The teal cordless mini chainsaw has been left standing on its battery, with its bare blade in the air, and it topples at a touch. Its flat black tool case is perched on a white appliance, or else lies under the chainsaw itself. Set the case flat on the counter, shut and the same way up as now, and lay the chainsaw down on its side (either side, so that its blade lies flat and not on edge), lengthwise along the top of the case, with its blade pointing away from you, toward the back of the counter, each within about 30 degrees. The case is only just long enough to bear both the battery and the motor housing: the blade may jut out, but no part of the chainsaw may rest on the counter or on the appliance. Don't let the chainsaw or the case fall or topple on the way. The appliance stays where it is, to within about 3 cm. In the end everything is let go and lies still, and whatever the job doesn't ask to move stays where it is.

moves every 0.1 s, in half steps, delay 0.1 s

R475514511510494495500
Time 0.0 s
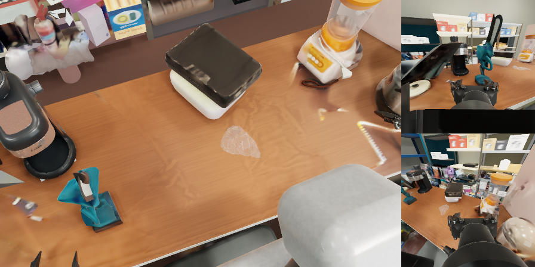C565 R620727378443558558571497571089e667690242 L413762291500529596600501500089e486781190

R451526521523488489500
R447526512518488491500e504500506
R446526511517486493500e505500510
R446536517521486488500
R449530512515488493500
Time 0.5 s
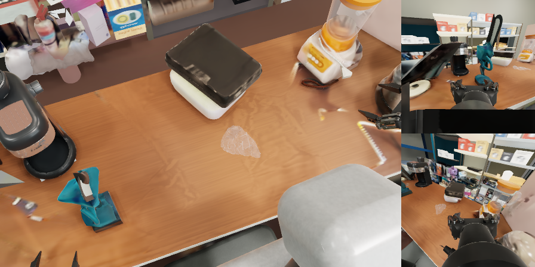C565 R610732384443552563563478574089e669692244 L413762291500529596600501500089e486781190

R447526512519486494500
R442528521529484491500
R433534517528480493500
R435532516530480493500
R444528515531480496500
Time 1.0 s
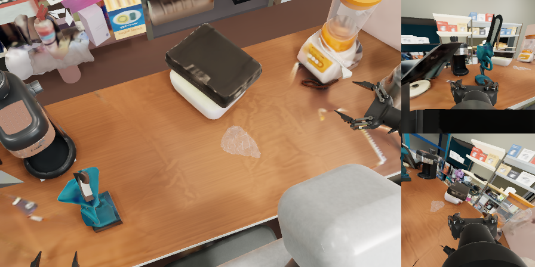C565 R597739389439542567550455574089e673697251 L413762291500529596600501500089e486781190

R446526511528480499500
R453524514528482499500
R457522515530480500500
R461522514529480501500
R463522515529480501500
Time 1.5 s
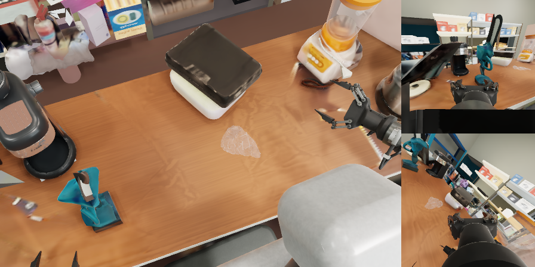C565 R585743393428524565535432565089e678703262 L413762291500529596600501500089e486781190

R461522516530480500500
R460522518530480500500
R457522521530480498500
R456524523529482495500
R453522526529482495500
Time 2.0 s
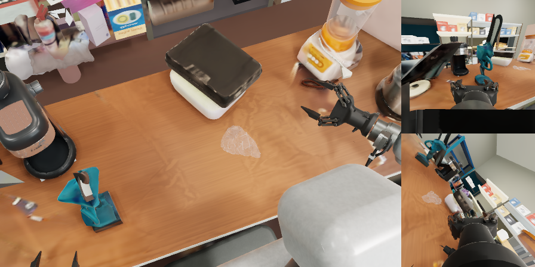C565 R576748398417508556524415547089e681710280 L413762291500529596600501500089e486781190

R451522528532480494500
R447526533531482489500
R443526536531482489500
R447522533529484489500
R454522529523488489500
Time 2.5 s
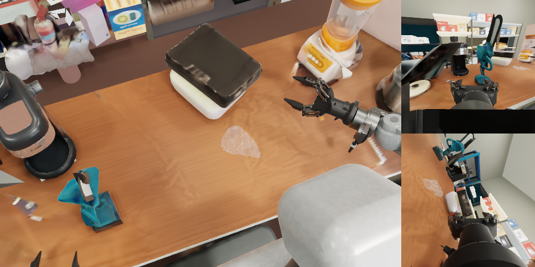C565 R564753405410500543511403523089e680714302 L413762291500529596600501500089e486781190

R463516523518490491500
R477510513510494497500
R483508513510496497500
R483510511510494495500
R483510511510494495500
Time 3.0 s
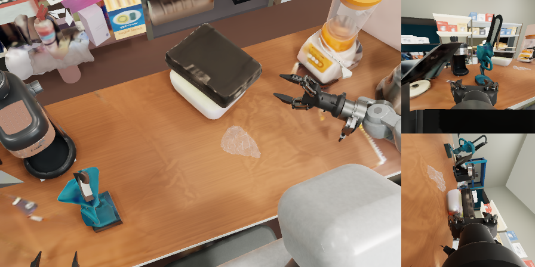C565 R557756410407500537504401510089e676715315 L413762291500529596600501500089e486781190

R484508509508496496500
R487508508505498498500
R490508505505498498500
R492508506505498498500
R492508506505498498500
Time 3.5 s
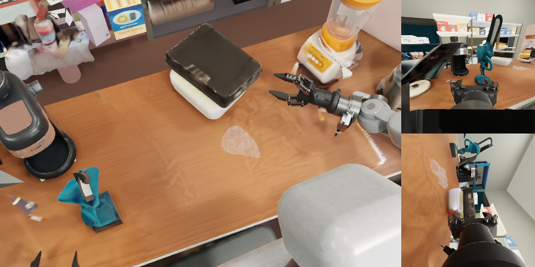C565 R554757412406500535501400504089e674715321 L413762291500529596600501500089e486781190

R492508506
R494506504503498499500
R497504501
R500504500
hold
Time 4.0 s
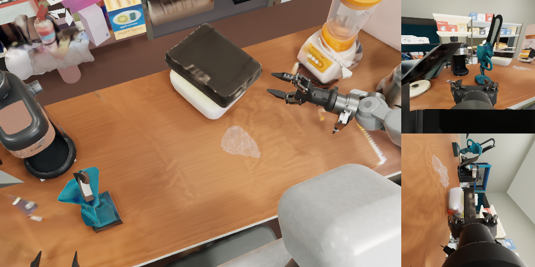C565 R552757413406500533500400501089e672715324 L413762291500529596600501500089e486781190

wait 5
R478500520498496499500
R456498542498492499500
R444494546500494500500
R443496542
R448500535
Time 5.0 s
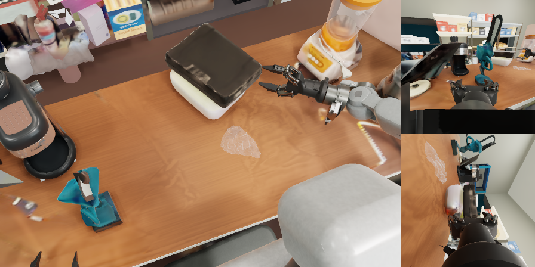C565 R545758420405501530500400502089e667715333 L413762291500529596600501500089e486781190

R456500529
R464498524
R480498514
R492498506503498499460
R499500504501500498460
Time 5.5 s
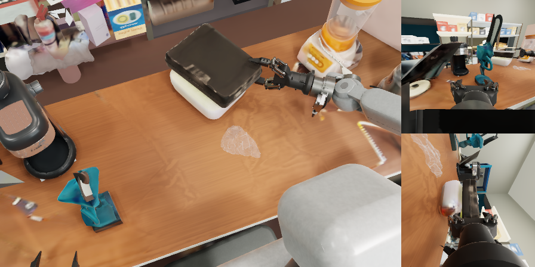C565 R537758425404501529500400502084e662715341 L413762291500529596600501500089e486781190

R499496502500500500460
R499494502501500503460
R499494502501500503460
R499494502500500500460
R499494502
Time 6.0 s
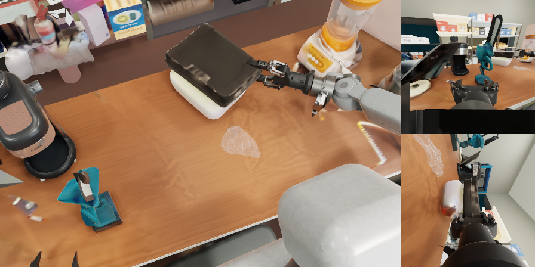C565 R537758426404501529499400502059e661715341 L413762291500529596600501500089e486781190

R500482500
R500470500
R500460500
R499450502
R499460504
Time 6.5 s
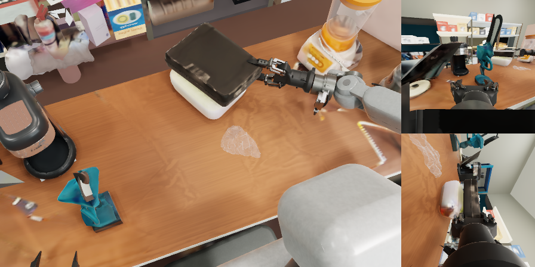C565 R537756425404503529497400502059e663715339 L413762291500529596600501500089e486781190

R499474504
R499486502
R499486502
R499486502
R499488502
R500494500
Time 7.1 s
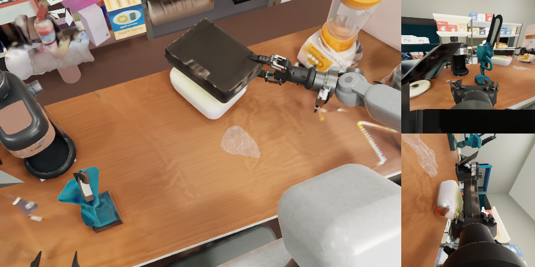C565 R537752426404502529498400502059e664715338 L413762291500529596600501500089e486781190

hold
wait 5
R517500476502504501490
R535500453503506499490
R548502440503506499490
R539504460503506499490
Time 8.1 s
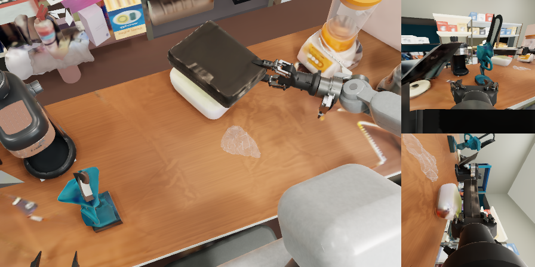C565 R540751420405501531499400500059e668715332 L413762291500529596600501500089e486781190

R537504460503506499490
R541504448503506497490
R548504440503508497490
R536506462501506498490
R534506461500504500490
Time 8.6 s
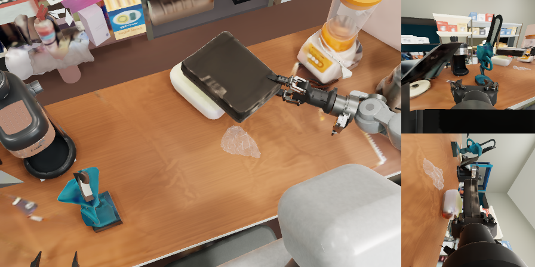C565 R550750408407501536498400497059e676715316 L413762291500529596600501500089e486781190

R539506448500504500490
R546506440500506500490
R535510459
R533510458499502502490
R536508445501502504490
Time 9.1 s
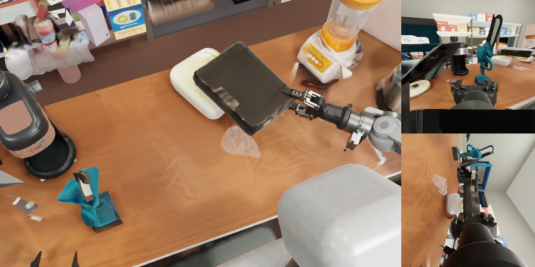C565 R558750396408499539499400495059e680714301 L413762291500529596600501500089e486781190

R541512436
R531512458497502501490
R531514458497502503490
R535518446497502503490
R541524436495504502490
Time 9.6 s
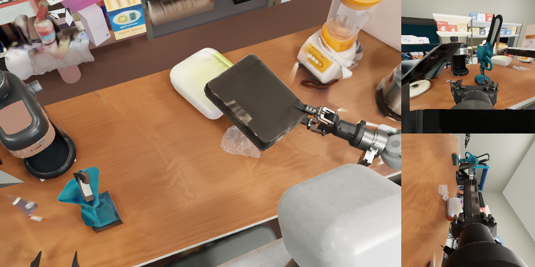C565 R566750384408496539502400495059e682712287 L413762291500529596600501500089e486781190

R531518458496504501490
R528530461492508497490e495470458
R533538454491512495490e494462449
R538548443490514492490
R528534461494510494490
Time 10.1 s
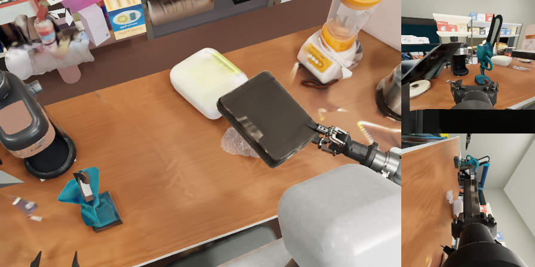C565 R575756372411498545501400498059e681706274 L413762291500529596600501500089e486781190

R527538465492512493490
R531548460491516490490
R532556456487516489490
R524542466491512490490
R515538475494508494490
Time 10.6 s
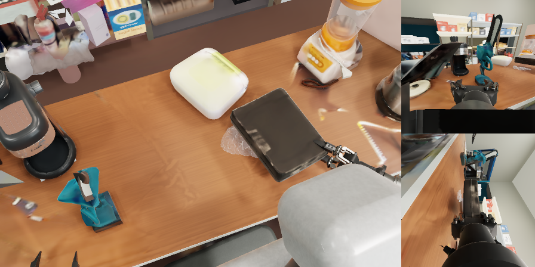C565 R582766364417508555494400504059e678700262 L413762291500529596600501500089e486781190

R508538482495506496490
R505536485494504498490
R504528489
R501524492
R499522496
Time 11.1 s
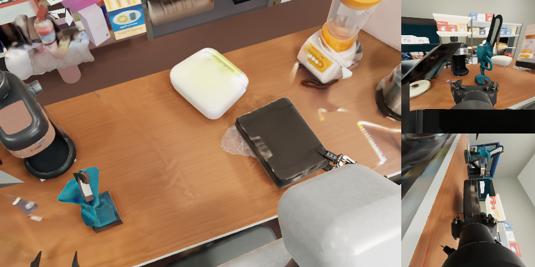C565 R585773361420511559492401508059e677700261 L413762291500529596600501500089e486781190

R498520495
R498516495
R498516495
R497516497
R498516495
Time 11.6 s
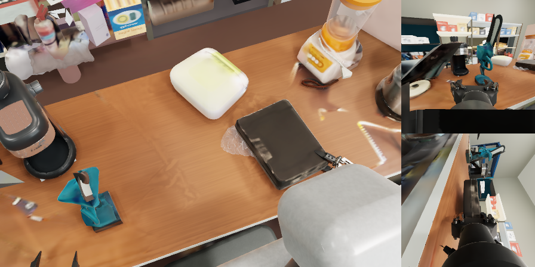C565 R585776361420511559492401508059e678701263 L413762291500529596600501500089e486781190

R498512495
R498508495
R498506495
R498506495
R498506495
R498504495
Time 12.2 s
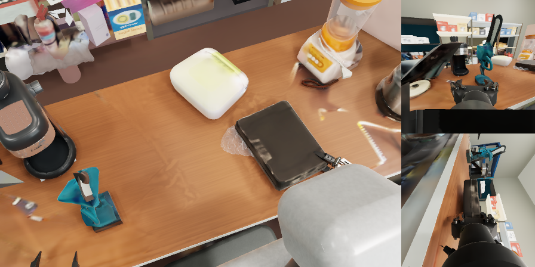C565 R585777361420511559492401508059e679702264 L413762291500529596600501500089e486781190

R497502497
R499502497
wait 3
R493498502494500492530
R490496505489500483530
R495504502486500478526
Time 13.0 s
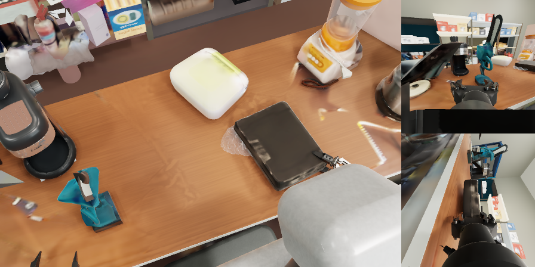C565 R583777361420516558488401511071e678700263 L413762291500529596600501500089e486781190

R504514501485502476509
R510518497483502475500
R513516492483500475500
R523512487486500478500
R531508483489500482500
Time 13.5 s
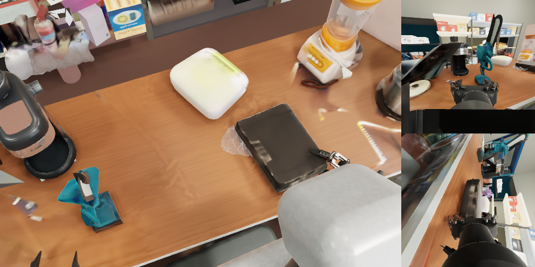C565 R584780360425539554469408524089e674690258 L413762291500529596600501500089e486781190

R542506476492502487500
R549502472494502492500
R560488467499502497500
R566474468
R579466497499492496500
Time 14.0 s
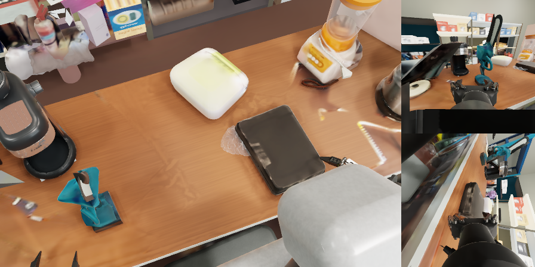C565 R592777353426544551465410527089e669681251 L413762291500529596600501500089e486781190

R588460528499480496500e500458544
R566480531502488494500e507468549
R528510510498496493500
R507510498
R509508499
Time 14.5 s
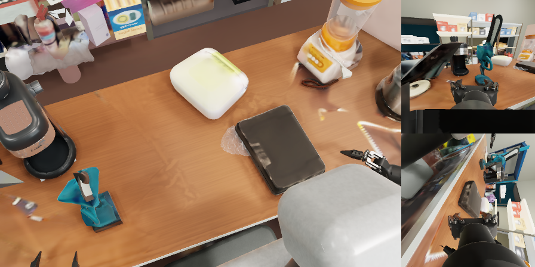C565 R603770355422544545462410523089e667675254 L413762291500529596600501500089e486781190

R509508499
R511508499
R509506499
R504504499
hold
hold
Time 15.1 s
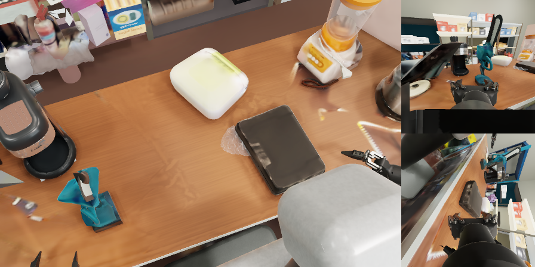C565 R604771355423545544461411524089e667675254 L413762291500529596600501500089e486781190

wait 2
L511504498503498499500
L522506497507498498500
L528506497508498496500e548486476
L528506497508498496500e548474464
L532516494506498496500
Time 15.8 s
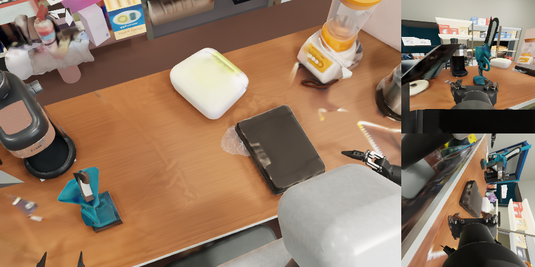C565 R604771355423546544461411524089e667675254 L417762290498524597600499502089e493781189

L531512496508496496500
L523506500505498498500e539474473
L516510508504498501500e527466463
L517522512503496503500
L520520517506496502500
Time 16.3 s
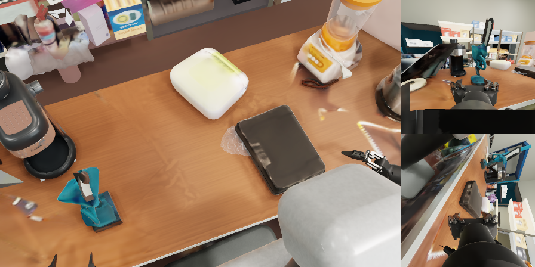C565 R604771355423546544461411524089e667675254 L422765290495519598600498505089e503776183

L516518520505496504500e527490494
L516514522505496504500e523484489
L521520518503498503500
L514514513
L510512514505498504500e513484486
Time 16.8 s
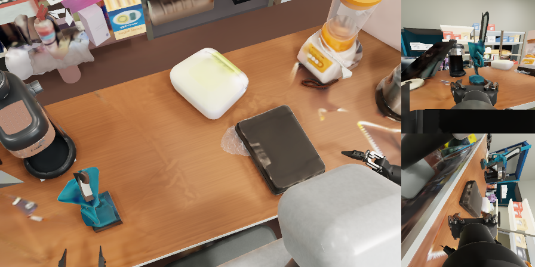C565 R604771355423546544461411524089e667675254 L426770295491515599600501508089e511775184

L511512518507494504500e517478480
L519520519506496502500
L517516518505496504500
L511512517505496504500e508476482
L511508517505496504500e496466467
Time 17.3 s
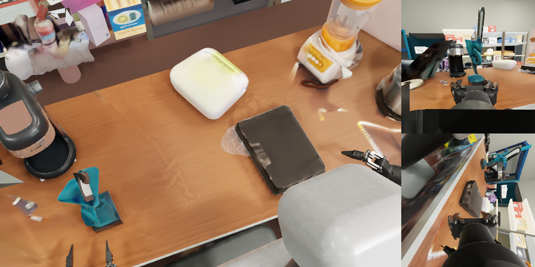C565 R604771355423546544461411524089e667675254 L428773299486509599599505513089e517772182

L513514511
L518498504508494501500
L520484496517486499500e544468490
L520486496517488499500e531458477
L522488493513492498500
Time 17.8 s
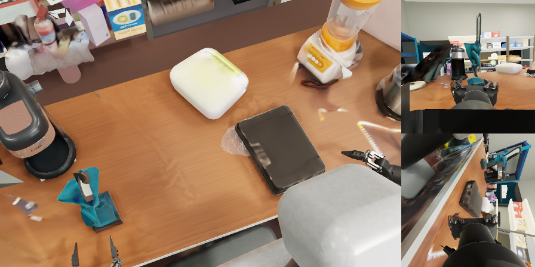C565 R604771355423546544461411524089e667675254 L431772300479500598598505521089e521766178

L517482489514490496500
L515478488514490496500e525462483
L511484491511492498500e498456468
L511498498
L506500502
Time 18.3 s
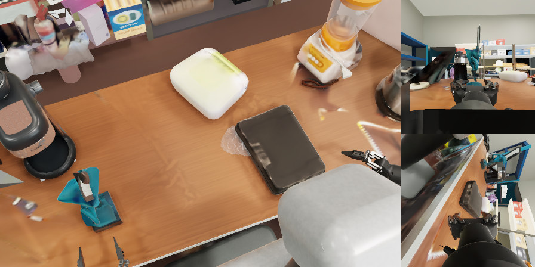C565 R604771355423546544461411524089e667675254 L435768297471489595596501529089e527758175

hold
hold
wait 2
L498500512
L497498522
L496494530e449492476
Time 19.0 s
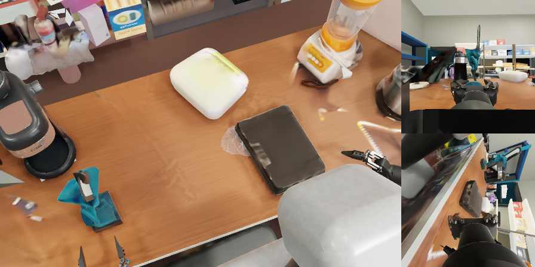C565 R604771355423546544461411524089e667675254 L435768299471490595596500530089e525758174

L496494530e435484467
L500498530
L499498527
L495494528e446494484
L495494528e432486477
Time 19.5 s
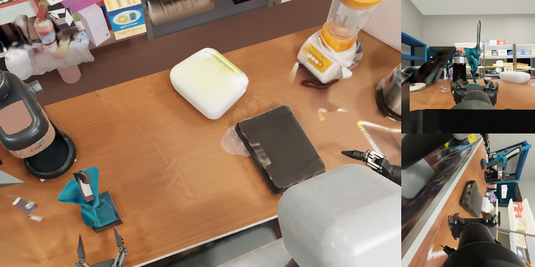C565 R604771355423546544461411524089e667675254 L433767306470489595595500530089e515758171

L499498529
L495498528
L495496521e461500497
L495498521e456496493
L496500524
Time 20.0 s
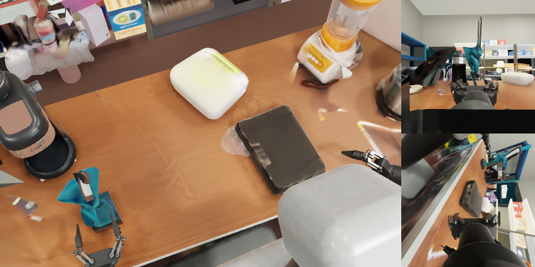C565 R604771355423546544461411524089e667675254 L431766312471489595596500530089e502758169

L493498527
L490498528
L493498521
L493498521
L492498523
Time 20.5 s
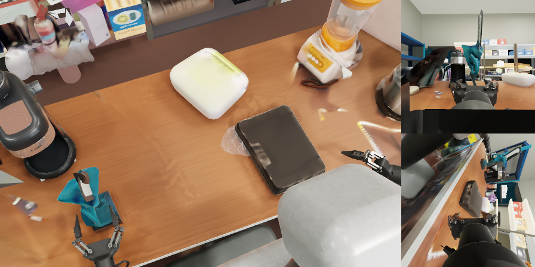C565 R604771355423546544461411524089e667675254 L430766318471489595596500529089e496762171

L492498525
L493498521
L492498518
L493500515
L496500507499500502460
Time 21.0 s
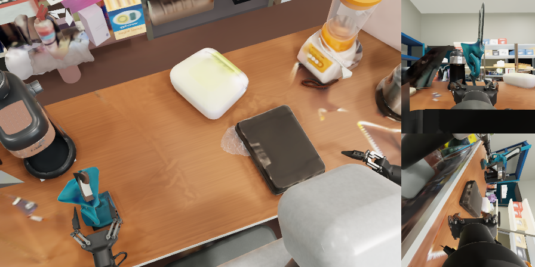C565 R604771355423546544461411524089e667675254 L428765323471489595596500529089e492766174

L499502502498500499460
L497500501498500499460
L498498499500500500460
L498498499500500500460
L500500500500500500467
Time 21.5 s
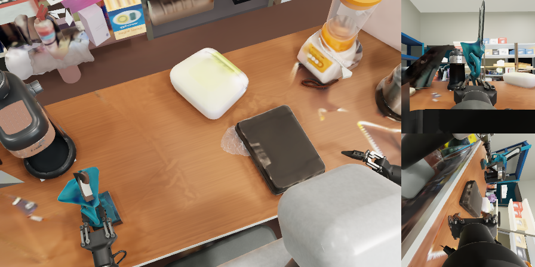C565 R604771355423546544461411524089e667675254 L428765324471490595596500529029e491766174

L498500499500498500478
L498500499500498500478
L498500499500500500478
L500488500
L500476500
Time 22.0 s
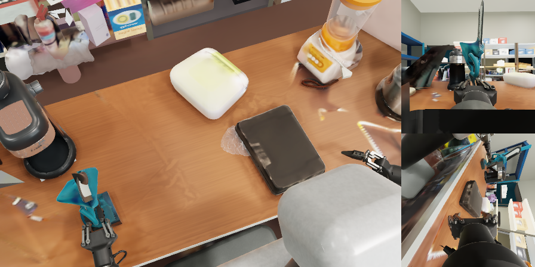C565 R604771355423546544461411524089e667675254 L428765324471491595596500529023e491766174

L500468500
L503456503
L507446504507502504490
L509444505507502504490
L507460504505502504490
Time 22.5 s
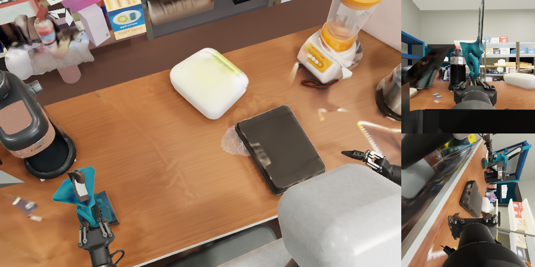C565 R604771355423546544461411524089e667675254 L427762324470493595595500530023e490765174

L508470503505502504490
L508476503505502504490
L507476504505502504490
L507474504506502502490
L507474504506502502490
L505478504505500504490
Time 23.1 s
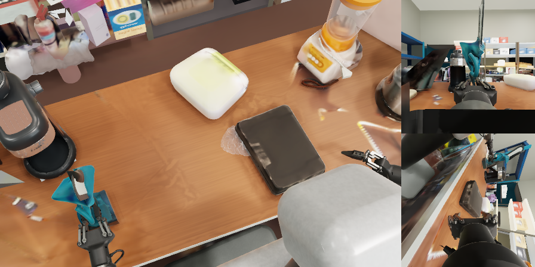C565 R604771355423546544461411524089e667675254 L427760324471492595596500529023e490765173

L503486503
L502494501
hold
hold
L511496504497506497490
L523496508492512491490
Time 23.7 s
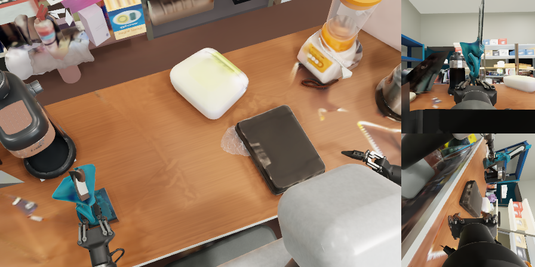C565 R604771355423546544461411524089e667675254 L428757324471491595596500529023e489765173

L531496508488516492490
L530496506488516492490
L527494507490514492490
L525496506490514492490
L527498507488514492490
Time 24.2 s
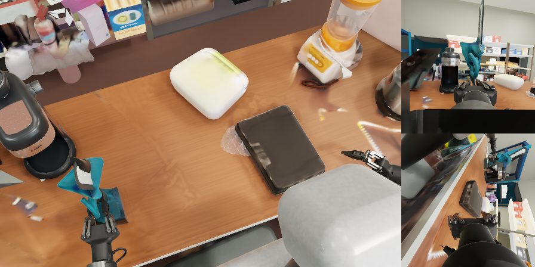C565 R604771355423546544461411524089e667675254 L435756327484501599598494516023e482761172

L525498506488514492490
L527496507490514492490
L527498507490514492490
L527498507490514492490
L525496506490514492490
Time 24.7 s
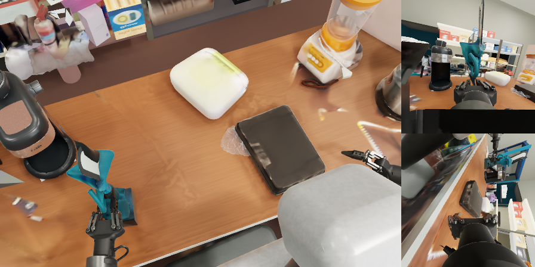C565 R604771355423546544461411524089e667675254 L443755329497511599599486504023e474758172

L523494506490514492490
L523496506490514492490
L523498506492512493490
L525498506490512492490
L518500504492510493490e453458497
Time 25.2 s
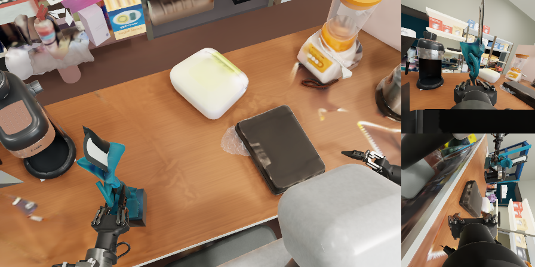C565 R604771355423546544461411524089e667675254 L450754331511519598597479493023e465756174

L518498504493508496490e451448494
L518508502489508494490
L525508502490510492490
L524502504492510493490e458460505
L524500504492510493490e451448507
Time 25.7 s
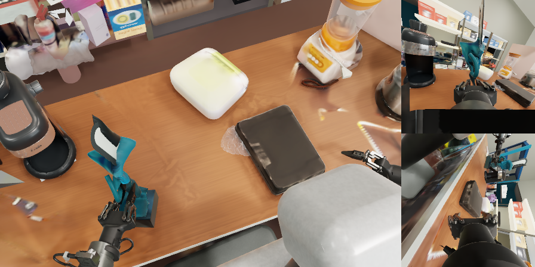C565 R604771355423546544461411524089e667675254 L457753332521524595595472486023e455749175

L510506501493506496490
L510508501493504496490
L516508501492506493490
L523506501492508493490e465456509
L522504503492508493490e461450510
